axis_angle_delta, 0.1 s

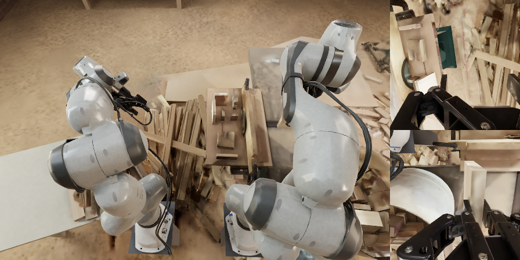R 327 -384 458, -11 0 -99, 99 -4 -11, 17. L 440 281 298, -8 -52 -85, 14 84 -53, 80. Camera -153 -11 1127, 51 3 -86, 3 -100 -2

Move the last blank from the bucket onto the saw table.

right position: 4.3 4.2 -3.2; rotation: -0.22 -0.86 0.46 1.2; gripper: 0.0
left rotation: 0.59 -0.53 0.61 0.2; gripper: 8.0
